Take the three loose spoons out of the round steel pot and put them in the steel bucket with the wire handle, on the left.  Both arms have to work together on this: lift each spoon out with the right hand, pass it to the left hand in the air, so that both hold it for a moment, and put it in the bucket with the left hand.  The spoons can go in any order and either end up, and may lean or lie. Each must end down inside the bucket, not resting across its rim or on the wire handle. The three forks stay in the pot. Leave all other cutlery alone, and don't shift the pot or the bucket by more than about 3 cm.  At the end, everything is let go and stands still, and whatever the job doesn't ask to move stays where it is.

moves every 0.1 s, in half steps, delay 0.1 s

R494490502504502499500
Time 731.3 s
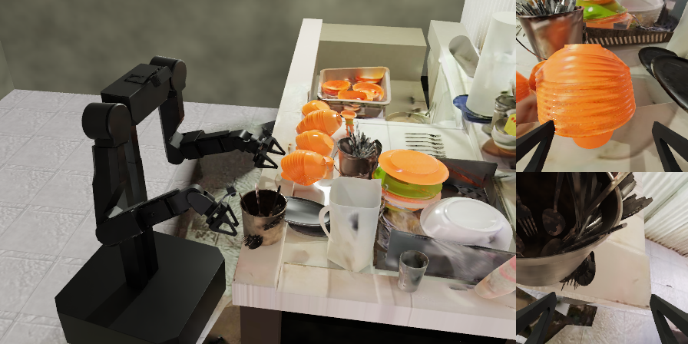C534 R482772574576560474499460408099e375778578 L522774681588536469467500406099e415785731

R490476502505504496500
R481452507511506490500 L501500496
R473434508519510487500
R476426511525514482500
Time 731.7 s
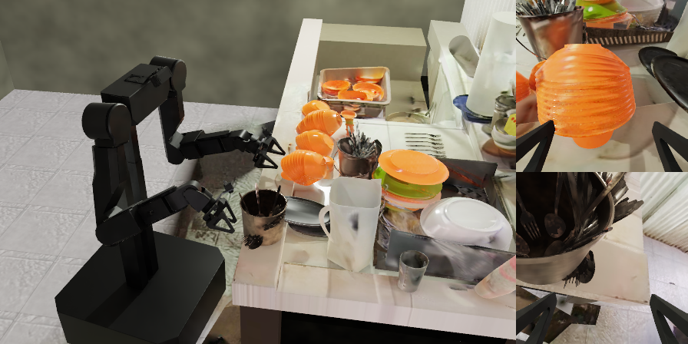C534 R479767575576560475496465406099e375779579 L522774681588536469467500406099e415785731

R483426512527516482500
R499434509529516481500
R512436504530516476500
R523438498530518476492
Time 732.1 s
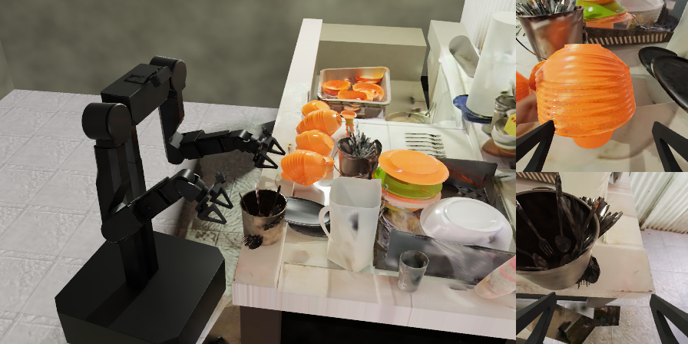C534 R476757577578558478483486403099e378781586 L522774681588536469467500406099e415785731

R523444500530516478492e554504525
R524448502532516478484e552502521
R521448499529516481488
R523454504529514481482
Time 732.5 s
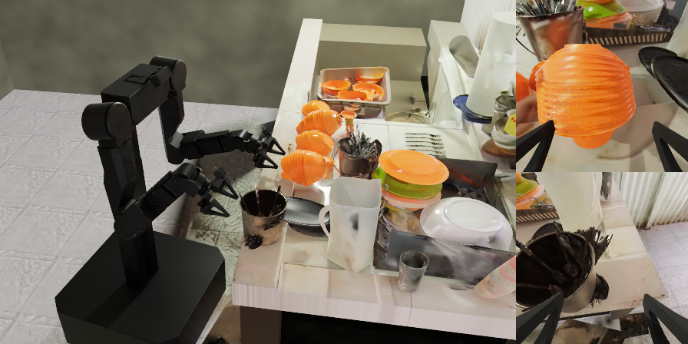C534 R480749576582553480470510405081e387782591 L522774681588536469467500406099e415785731

R523454500527514480488
R519472499520512486482
R519484499515510488488e523496504
R516498496508506493482e505496490
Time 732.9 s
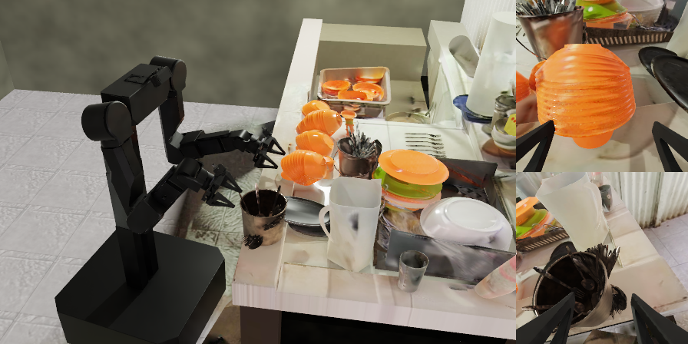C534 R483743578586547481465530411056e396783598 L522774681588536469467500406099e415785731

R516510503500500500488
R514514497501500502494
R511516500
R511516500e490498484
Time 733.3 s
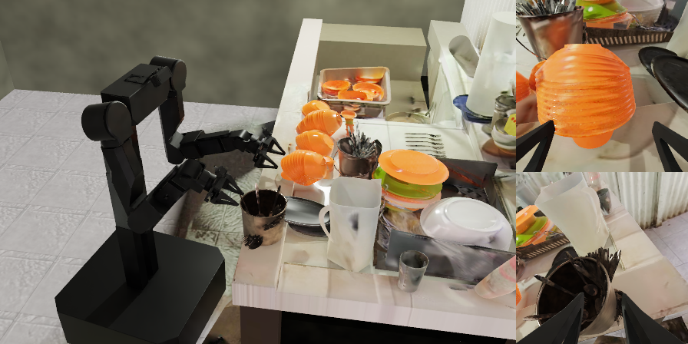C534 R485743577587546481463532413040e396783598 L522774681588536469467500406099e415785731

R510514503e491498480
R506514500
R504514501
R503512501
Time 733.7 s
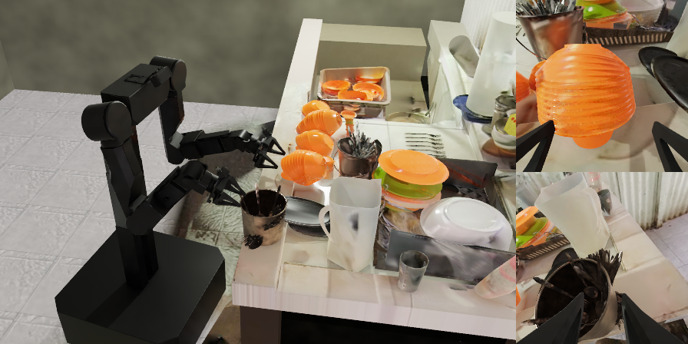C534 R487744578587545481464533413040e395782596 L522774681588536469467500406099e415785731

R501512502
R501510502
R501510502
R500510500
R500508500
R500504500
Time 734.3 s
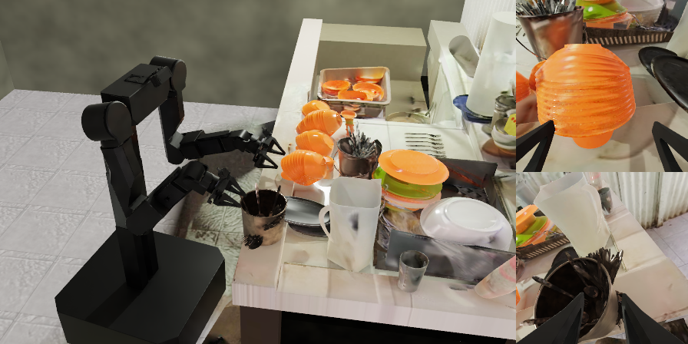C534 R487745578587546481464533413040e395782596 L522774681588536469467500406099e415785731

hold
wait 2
R504514501
R511528500
R515542505501498502492
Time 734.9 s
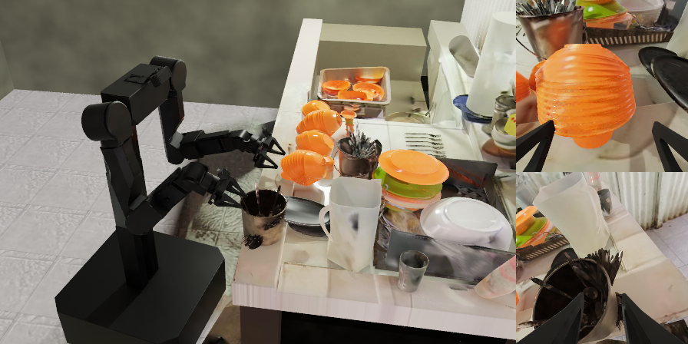C534 R488746577587545480464533413040e395783596 L522774681588536469467500406099e415785731

R517542506501498502492
R515534507501498502492
R514526508
R509516507503498501494
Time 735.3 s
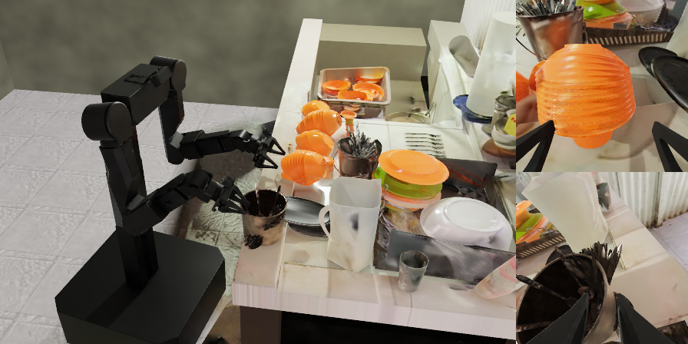C534 R491753577587545480464532412029e392783597 L522774681588536469467500406099e415785731

R507512508
R504504505500500500474
R502504506500500500476e498498494
R502502506500500500490e498498494
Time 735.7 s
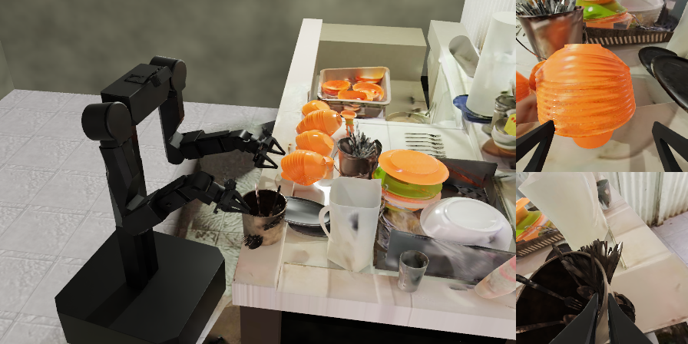C534 R492755578587545481464532412006e391783597 L522774681588536469467500406099e415785731

hold
hold
hold
R497490499503498501499 L500494500496504501500
R497478499 L500488500494506502500
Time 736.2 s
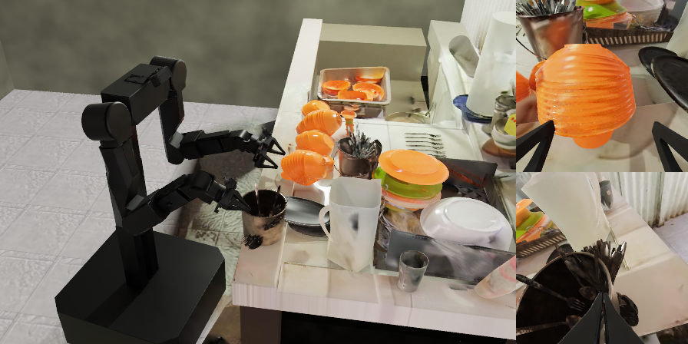C534 R492755579587545481465532412002e392783597 L521774681588536468467499406099e416785732

R500448494506494498499 L501476504488512502500
R502424493508490497499 L502458506483518500500
R505426483502496493499 L510462522493508494500
R505414485502494489499 L508460516490508495493
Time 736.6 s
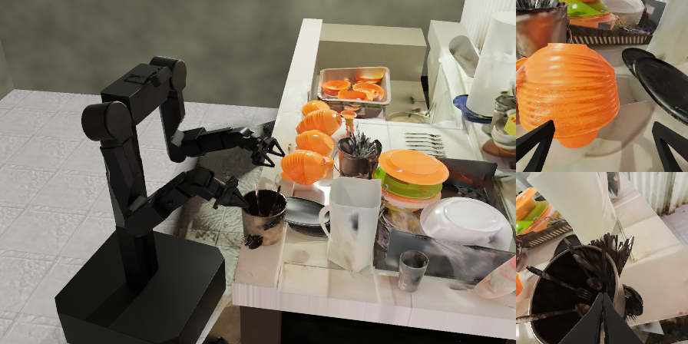C534 R491751580586551490468536412001e396781593 L520772679582536456457489410099e417784735

R501414496511488494499 L502460506484516502493
R503396486509490490499e550458428 L507454512487516498500
R509384488512484487499e551444411 L511442517482518498500
R505394496510474492499 L506440511475522501500
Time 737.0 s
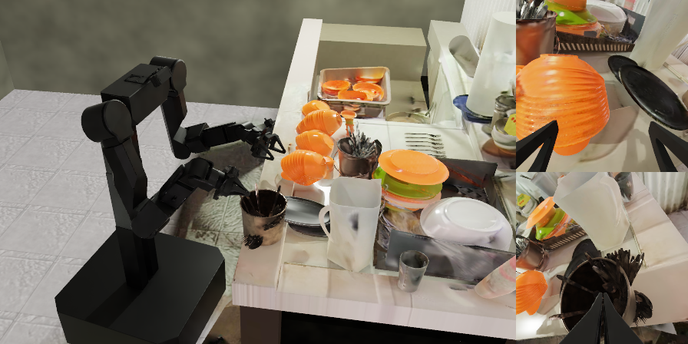C534 R492738580586551504477545414001e403776584 L519766678574532441446477419092e420782740

R514410503516474492499 L511440517478522499492
R520426497521476492499e528444430 L510444516477524502492
R522460490518476498499e510454439 L512450517477524502492
R525474493516476498499 L512452515478522504500
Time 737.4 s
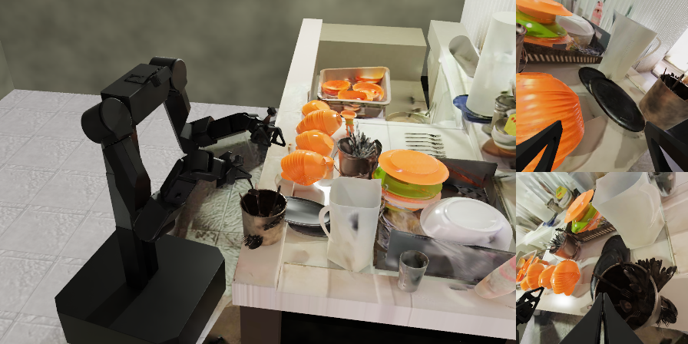C534 R493725583584546530497558418001e409767571 L517753678559519422431461439083e426779746

R527480503521476499499 L512454517478522504495
R529474504525476497499e518474479 L512450515476524504500
R532470507525474497499e517468470 L514456510477520508495
R529480498517474500499 L514456503477518508500
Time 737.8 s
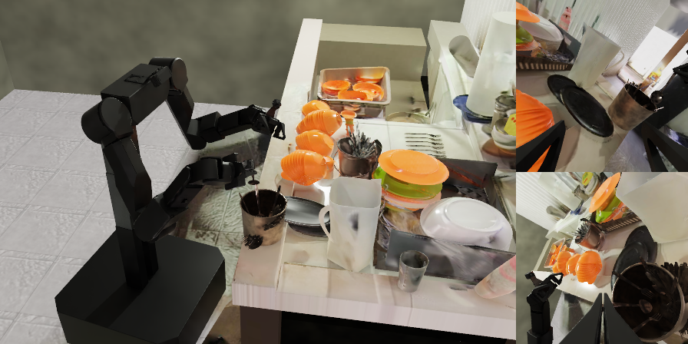C534 R497723586574539554513571430001e411763567 L517743678541505409423448462077e433776750

R529480498521476499499 L512460485480512514494
R531480504525476499499e521472482 L515464471482506521500
R532474507527484499499e518472480 L506464447482504528494
R533484503518492502499 L502464429483500530500
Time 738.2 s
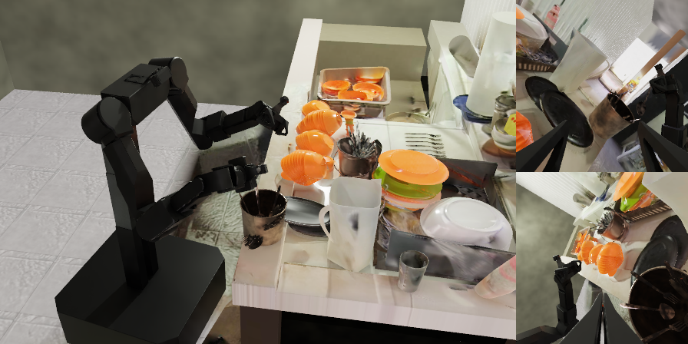C534 R502721588562529573524581447001e413759564 L520737676536498407431432475069e439775747

R529482504522504501499 L494456419483500530494
R533480509526514501499e510498503 L495454423483500530500
R519478517516508496499e500490489 L493462451490502512500
R514492516511510502499 L495466453490500514500
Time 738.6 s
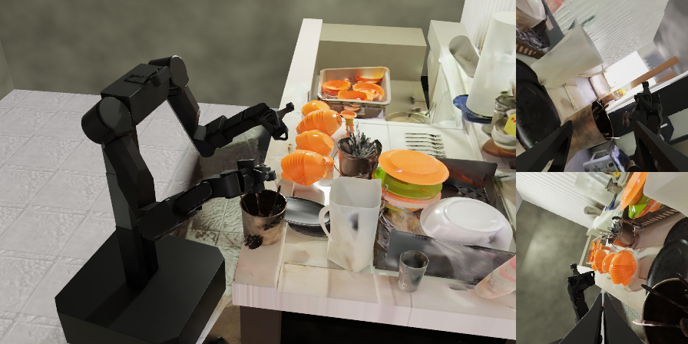C534 R508720588565518574521589460001e415758564 L520732662537497407450415483062e444778735

R520484508520522503499 L505472443489496529500
R511480513514512497499 L497464450488500515500
R511484524516512496499e509516524 L493458447488500513493
R520486514522522501499e512518532 L504472447489496528493
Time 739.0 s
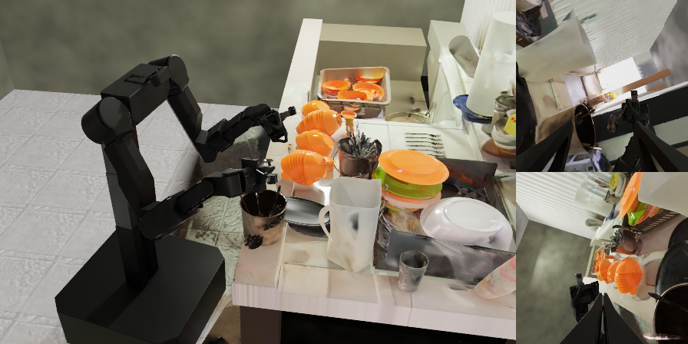C534 R512720588573514567512594468001e416759566 L521729653539498408465407487061e449778724

R508488521515510499499 L498468454490500514500
R511484526516510496499 L493460451489502510500
R517482511517518500499 L501476463492496518500
R511482513516514498499 L502472465490498514500
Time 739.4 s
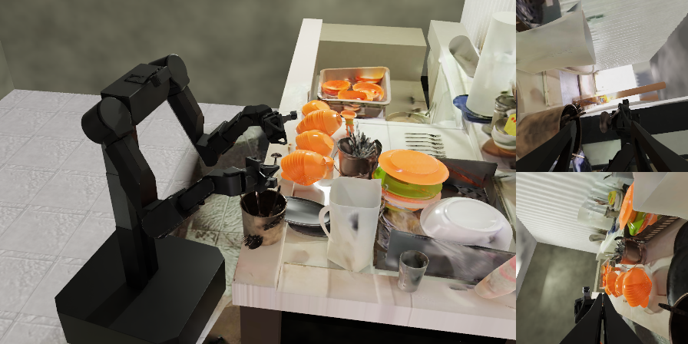C534 R515720590580509560506597478001e417762570 L522726645542500409482402492055e452777715

R512482515514514497499 L497472463491500512493
R514486508515518499499 L503480473493498511493
R510484511515514499499 L499480475495500508500
R506484511512510498499 L499482479494500507500
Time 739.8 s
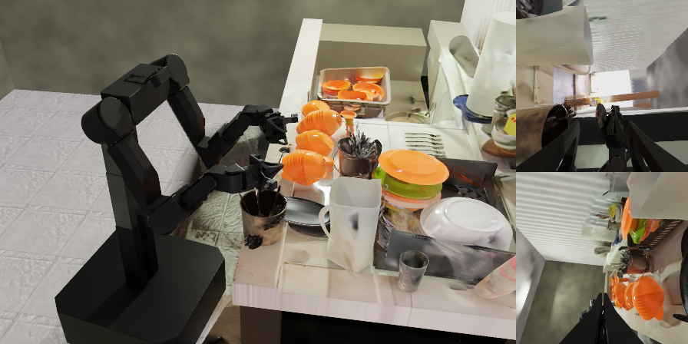C534 R518720592585505552502599488001e420765577 L522724639543500410492400496048e454776706

R506484504509512497499 L502486482496498506500
R508486504509512497499 L503488484496498506500e513492495
R507486508510510498499 L502484482496500506500e516490498
R507486506508508499499 L499488485
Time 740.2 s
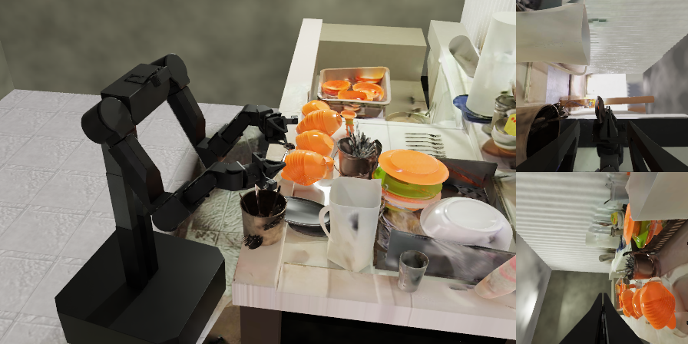C534 R520719593589503546500600495001e422767583 L522722635543499410497400500048e455775703

R503484503508508497499 L507490495499498503493
R504484501508510497499 L506494493499498504493
R501484502505506496499 L505496496
R499486503 L505492496
